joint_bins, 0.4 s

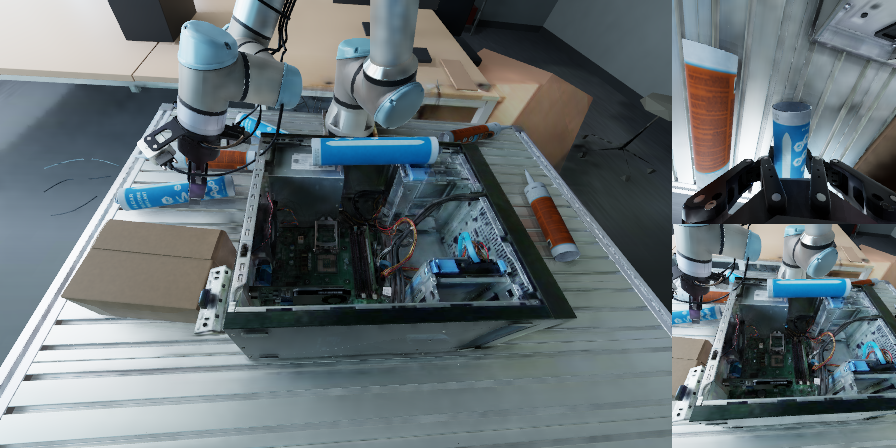R joints 26 -77 138 -170 -94 12, 313 -372 29, 9 -34 -94, 97 25 0, 48. Camera 737 -123 486, -60 11 -80, 5 99 10

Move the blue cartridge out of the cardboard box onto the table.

128 128 128 129 128 128 223
